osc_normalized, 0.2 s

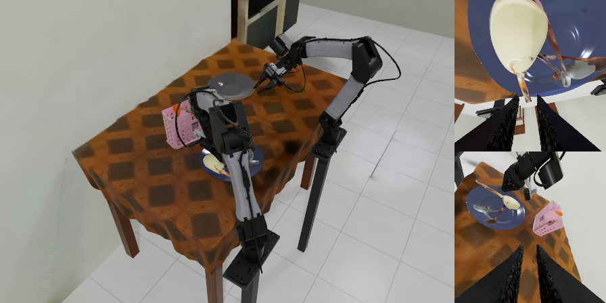R 289 -208 214, 39 77 -50, 85 -9 53, 23. L 262 76 93, -38 -2 -92, -24 -96 12, 29. Camera -258 837 983, 40 -61 -68, -84 -55 0

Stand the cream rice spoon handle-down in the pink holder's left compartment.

[0.000, 0.000, 0.000, 0.000, 0.000, 0.000, 0.48, -0.001, 0.001, -0.018, 0.019, -0.002, 0.008, 0.35]
